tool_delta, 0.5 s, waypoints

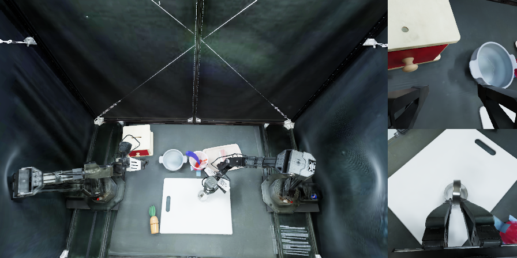R 91 1147 205, -49 71 -51, -71 1 71, 13. L -246 1100 352, 46 75 47, 89 -41 -21, 62. Camera 1212, 2 90 44, 100 -2 0

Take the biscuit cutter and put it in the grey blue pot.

R546489489489500510487 L483550489491498519500
